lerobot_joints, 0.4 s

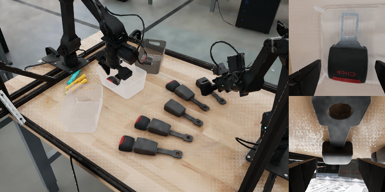R joints -41 101 26 40 -14 -9, 221 -142 32, 35 76 -56, -91 42 -1, 67. L joints 1 99 59 -59 -6 -83, 17 211 41, 10 16 -98, -11 -98 -17, 61. Camera -647 -421 705, 62 44 -65, 58 -82 0
{"right_j1.pos": -41.0, "right_j2.pos": 100.8, "right_j3.pos": 26.1, "right_j4.pos": 39.9, "right_j5.pos": -13.7, "right_j6.pos": -8.9, "right_grip.pos": 85, "left_j1.pos": 1.5, "left_j2.pos": 98.7, "left_j3.pos": 58.8, "left_j4.pos": -58.9, "left_j5.pos": -5.7, "left_j6.pos": -83.2, "left_grip.pos": 76}

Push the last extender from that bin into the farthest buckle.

{"right_j1.pos": -40.5, "right_j2.pos": 104.9, "right_j3.pos": 26.3, "right_j4.pos": 43.8, "right_j5.pos": -12.9, "right_j6.pos": -8.2, "right_grip.pos": 80, "left_j1.pos": 1.9, "left_j2.pos": 99.9, "left_j3.pos": 56.6, "left_j4.pos": -55.5, "left_j5.pos": -5.7, "left_j6.pos": -82.7, "left_grip.pos": 71}
